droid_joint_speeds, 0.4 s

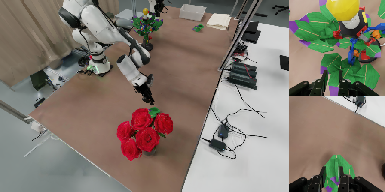R joints -54 29 44 -131 40 194 -88, 630 -705 116, 61 -3 -79, 34 -89 30, 31. L joints -25 -25 -34 -145 -40 148 94, 273 69 318, 15 -48 -86, -82 43 -38, 24. Camera 859 -1159 866, -32 51 -80, 86 50 -3

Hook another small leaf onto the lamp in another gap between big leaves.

[-0.02, 0.01, 0.02, 0.00, 0.00, 0.01, -0.02, 0.65, 0.00, 0.00, 0.00, 0.00, 0.00, 0.00, 0.00, 0.73]
